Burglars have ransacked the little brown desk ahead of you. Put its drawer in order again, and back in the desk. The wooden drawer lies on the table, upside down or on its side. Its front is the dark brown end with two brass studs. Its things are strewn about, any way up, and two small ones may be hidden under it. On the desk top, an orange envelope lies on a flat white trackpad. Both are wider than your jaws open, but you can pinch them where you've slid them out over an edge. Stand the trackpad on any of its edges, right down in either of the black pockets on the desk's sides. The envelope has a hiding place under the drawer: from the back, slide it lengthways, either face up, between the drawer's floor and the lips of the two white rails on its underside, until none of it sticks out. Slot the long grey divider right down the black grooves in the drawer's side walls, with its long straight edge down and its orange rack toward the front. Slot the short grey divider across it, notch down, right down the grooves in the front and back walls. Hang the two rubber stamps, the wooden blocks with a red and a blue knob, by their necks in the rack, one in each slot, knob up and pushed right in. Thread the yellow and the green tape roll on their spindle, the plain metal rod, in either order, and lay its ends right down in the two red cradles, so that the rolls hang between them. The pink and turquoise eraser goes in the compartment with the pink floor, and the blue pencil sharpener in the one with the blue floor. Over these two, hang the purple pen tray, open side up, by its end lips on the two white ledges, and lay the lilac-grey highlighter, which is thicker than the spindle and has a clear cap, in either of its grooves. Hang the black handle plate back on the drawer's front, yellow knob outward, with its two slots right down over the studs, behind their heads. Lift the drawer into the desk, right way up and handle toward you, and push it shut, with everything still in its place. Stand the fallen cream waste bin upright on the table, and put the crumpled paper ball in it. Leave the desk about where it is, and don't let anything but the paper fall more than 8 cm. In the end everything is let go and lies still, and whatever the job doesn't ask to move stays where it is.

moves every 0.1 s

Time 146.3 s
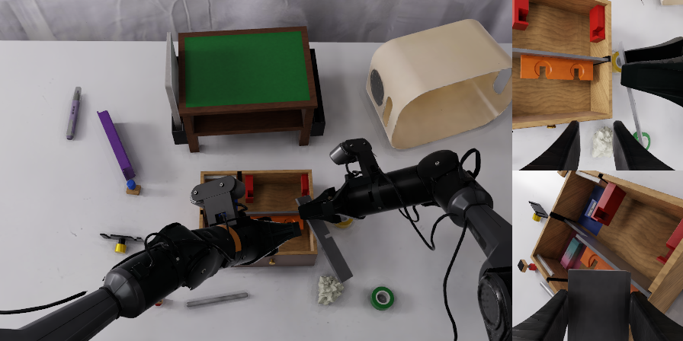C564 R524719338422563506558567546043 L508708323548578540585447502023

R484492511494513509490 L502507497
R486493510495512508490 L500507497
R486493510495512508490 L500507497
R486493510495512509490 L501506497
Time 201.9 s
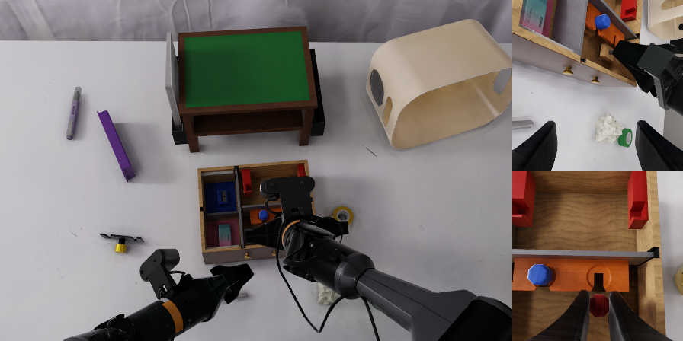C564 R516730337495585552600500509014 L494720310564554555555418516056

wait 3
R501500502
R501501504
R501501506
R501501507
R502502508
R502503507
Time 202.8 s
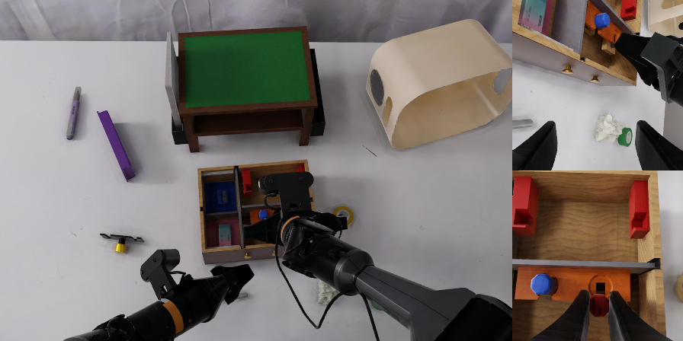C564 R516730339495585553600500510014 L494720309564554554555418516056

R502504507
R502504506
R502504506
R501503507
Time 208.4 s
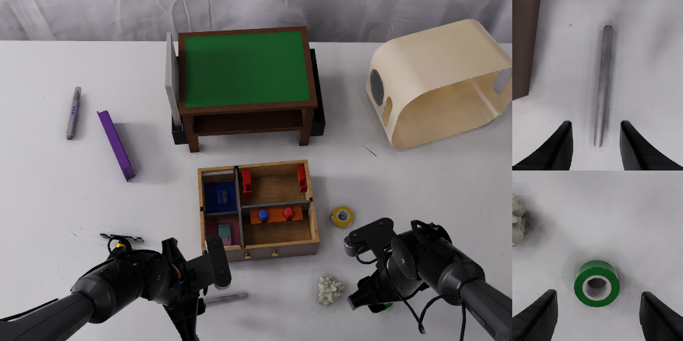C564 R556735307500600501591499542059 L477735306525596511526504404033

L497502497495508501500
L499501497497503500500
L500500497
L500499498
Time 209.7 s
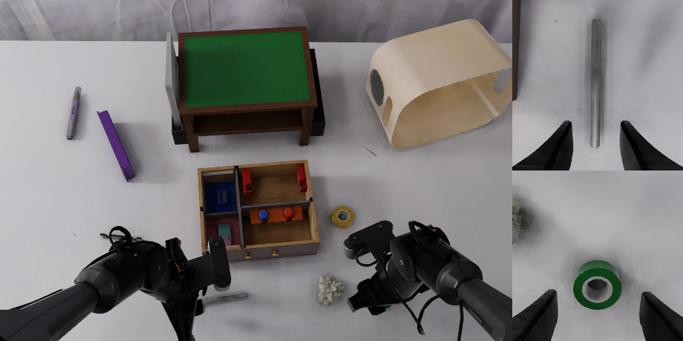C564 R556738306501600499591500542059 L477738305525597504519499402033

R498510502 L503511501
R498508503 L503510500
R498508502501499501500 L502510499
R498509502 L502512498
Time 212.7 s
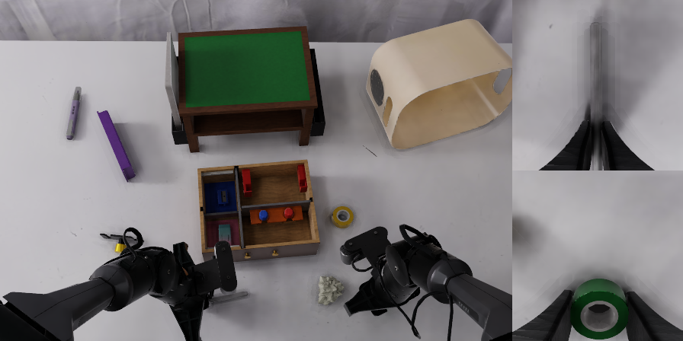C564 R555744306500600500590500543037 L479744305526597505519500402008

R500475501 L499476499501501501493
R499471501502499500490 L501471502503501500493
R495475502508496500490 L506474507510505500493
R492479502513493500490 L510478509516508501493
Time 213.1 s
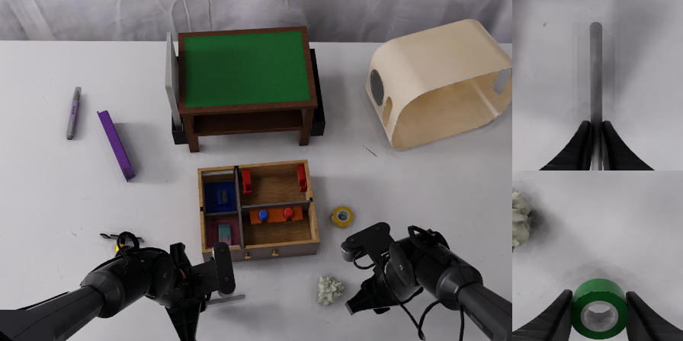C564 R554737306499600504589499545037 L478738303524597506516502401008

R489483502518490501490 L513482510521511500493
R489486502520489502490 L513484511524511500493
R487487503521489503490 L514484511524512497493
R486486504522489505490 L515483511524512495493
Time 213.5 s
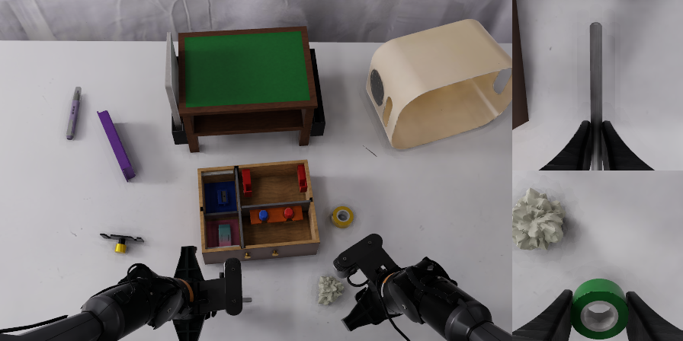C564 R550733305495597523583491555037 L481736304524594523503523403008

R484485504522489507490 L517482511524512492493
R483485504522489508490 L519481511523512489493
R482484503521489510490 L522479511522513486493
R481483503520489511490 L523477511520512483493
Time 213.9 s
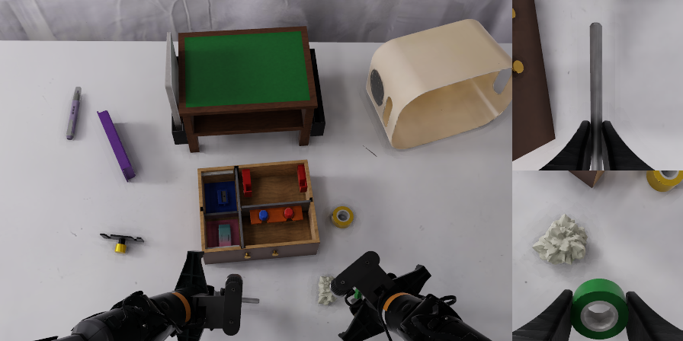C564 R546730305483589543577485562037 L484734305536585538494543410008

R478482502519489513490 L525476511516513479493
R476482502518489514490 L526476509511513477493
R475482502516489516490 L528476507505514474493
R474482501515489518490 L528478503500514474493
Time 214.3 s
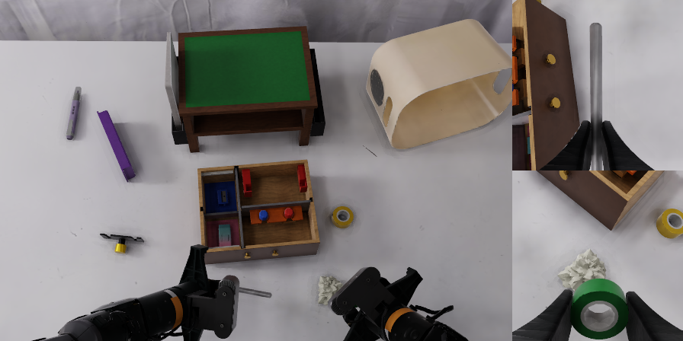C564 R539726304464576555572485568037 L490729308558570541493555417008

R472482500512489520490 L520483501499509482493
R470482499509489522490 L513487500499505489493
R469483498504490523490 L507491502500502495493
R470486497500490523490 L505493502501502497493
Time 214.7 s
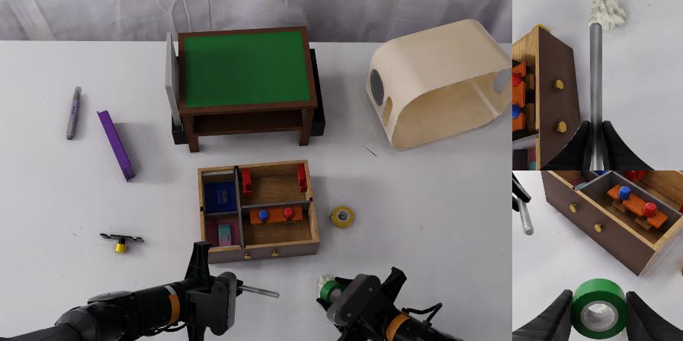C564 R529722304442560555566495575037 L493727308567564536494554416008

R472488497496490522490 L505494503501501497493
R474490497494490520490 L505493503501501497493
R482493497495493514490 L505494503
R484492499495494513490 L504494503
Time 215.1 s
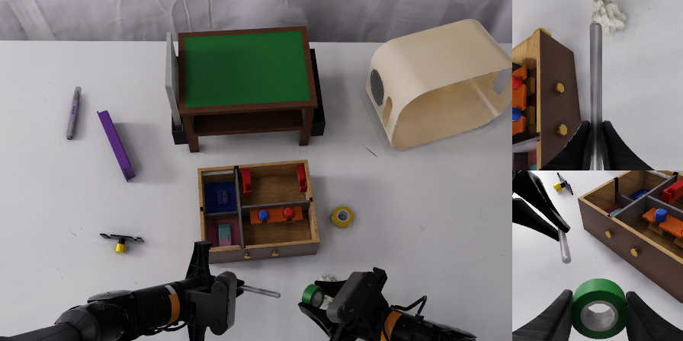C564 R522721302426551545558513580037 L494727308569563536494554416008

R486492502495495512490 L503496503
R486491503495494512490 L501497502
R489492503497495509490
R490492503497496509490
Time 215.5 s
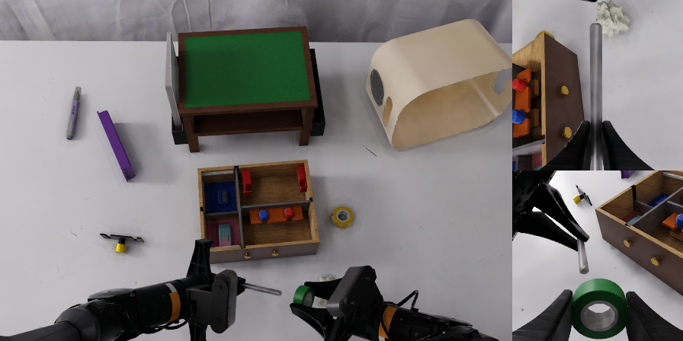C564 R518720301419545538552525582037 L495726309569563536495554416008

R490493503497496509490
R490493503496495510490
R489492503495495510490
R492493503497496507490
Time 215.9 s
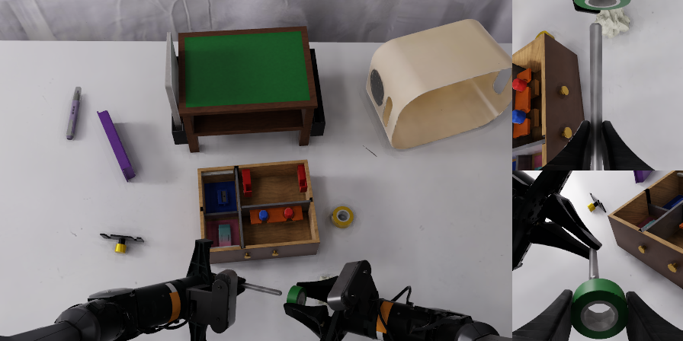C564 R516719301414540532547534582037 L495726309569563536495554416008

R496493504499498504490
R498495504
R499495504
R499495504
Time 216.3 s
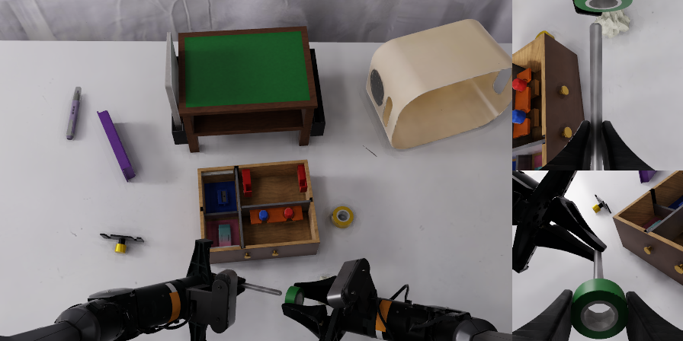C564 R515719301413539530545537581037 L495726309569563536495554416008

R499495505
R499496504
R500497502
hold
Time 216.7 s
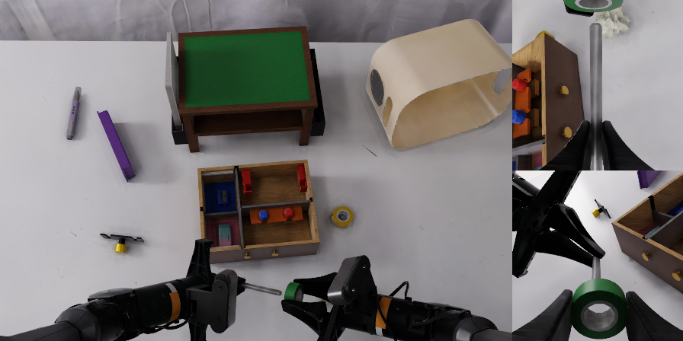C564 R515718302412538530544537582037 L495726309569563536495554416008

hold
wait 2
R497501500
R494502500
R494502500
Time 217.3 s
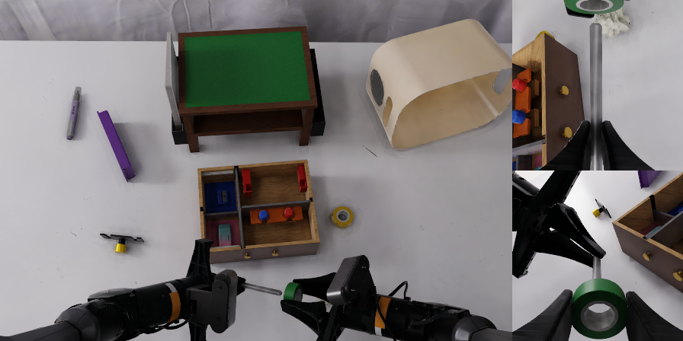C564 R514718302412537530544537582037 L495726309569563536495554416008

R494502501
R493503501
R492504502
R492504502
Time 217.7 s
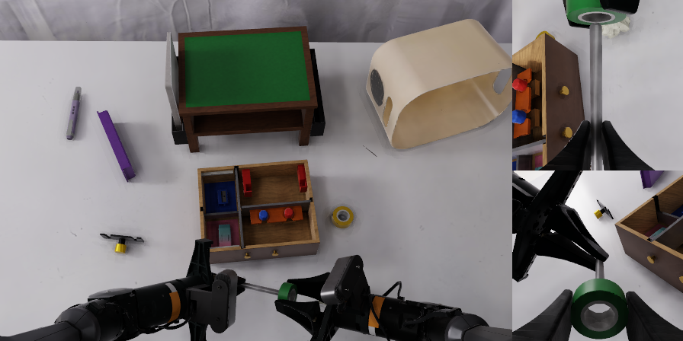C564 R512719302412537530544538582037 L495726309569563536495554416008

R492504503
R492505503
R492505503501501500490
R492505503
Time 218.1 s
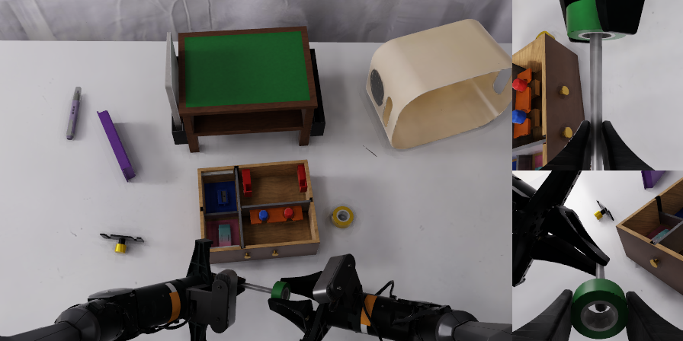C564 R509720303412537530544538582037 L495726309569563536495554416008

R494504503
R493503503
R492503503
R493502502
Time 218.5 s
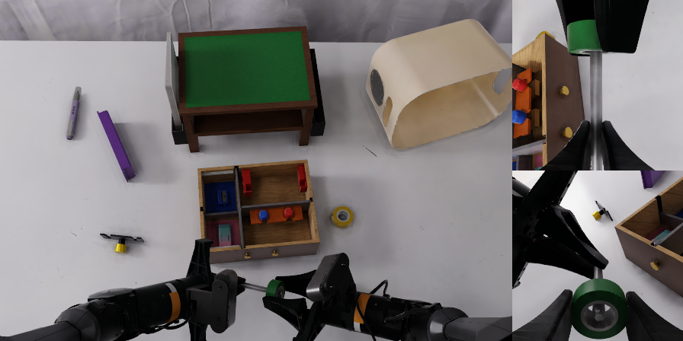C564 R507721304412537531544538581037 L495726309569563536495554416008

R493502502
R492503502
R492503502
R492504502
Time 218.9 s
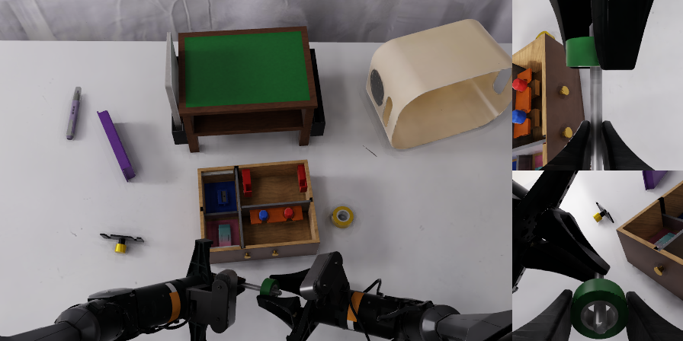C564 R505721305412536531544538582037 L495726309569563536495554416008

R492504502
R493504502
R493504502
R493504502
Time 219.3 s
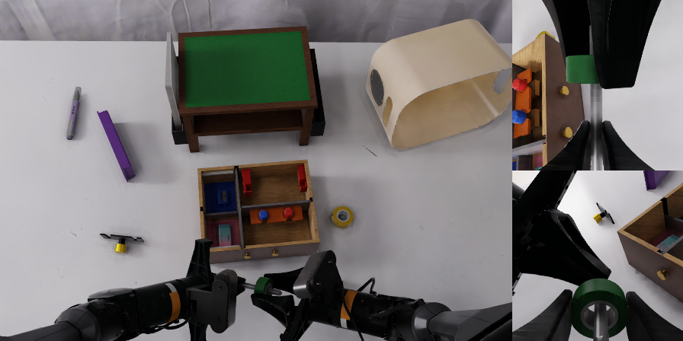C564 R503722305412536531544538582037 L495726309569563536495554416008

R493504502
R495503502
R498502501
R499502500
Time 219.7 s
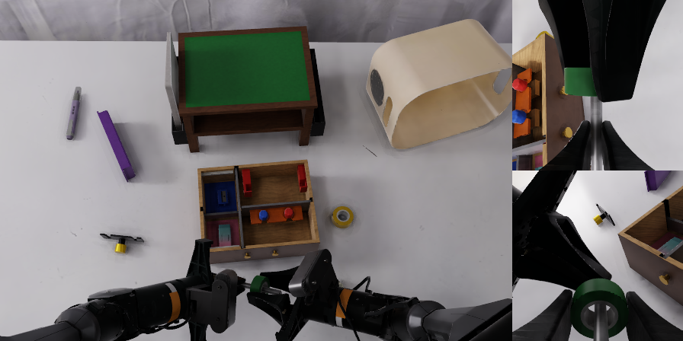C564 R502723306412536531544538582037 L495726309569563536495554416008

R500503499
R500503499
R499502499
R500502499
R500502500
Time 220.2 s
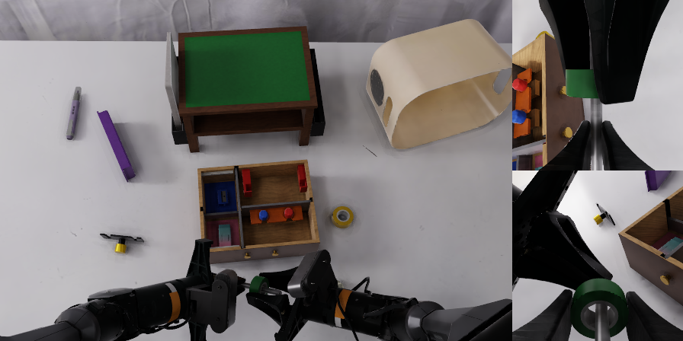C564 R501723306412536531544537582037 L495726309569563536495554416008

hold
hold
hold
hold
R500500500500500500514
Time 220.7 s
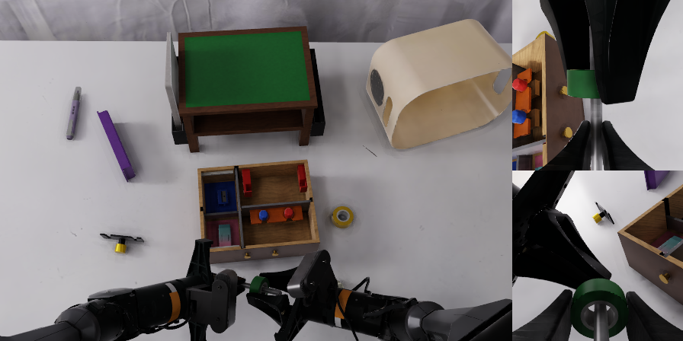C564 R501723306412537531544537582038 L495726309569563536495554416008

R500500500500500500514
R500500500500500500511
hold
hold
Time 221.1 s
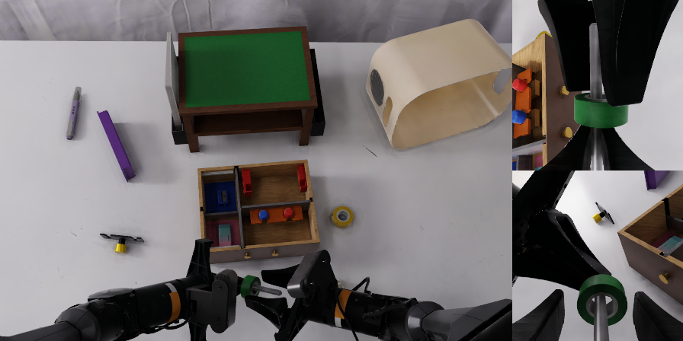C564 R501723306412537531544537582049 L495726309569563536495554416008

hold
hold
R510496497
R520492494
R531488489
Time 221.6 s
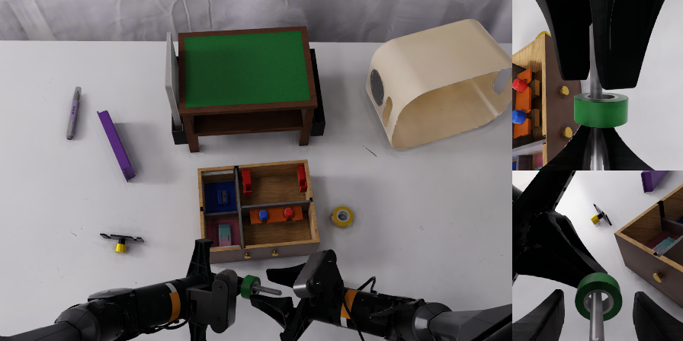C564 R505721306413536532545536582049 L495726309569563536495554416008

R536486484
R535488484501500498500
R532489485503500496500
R526494489509502491500
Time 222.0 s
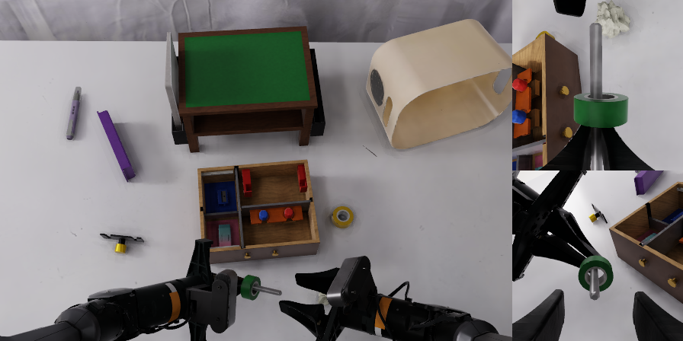C564 R515716302414537534546531583049 L495726309569563536495554416008

R521499493513503487500
R520502497516504484500
R520502500517505483500
R520502501517504482500
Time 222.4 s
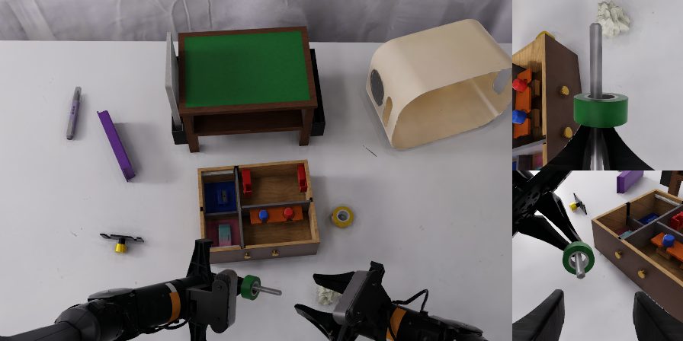C564 R522716302422544545553507585049 L495726309569563536495554416008

R520502501516504481500
R521503502515504480500
R521503503513504480500
R522505506511504479500
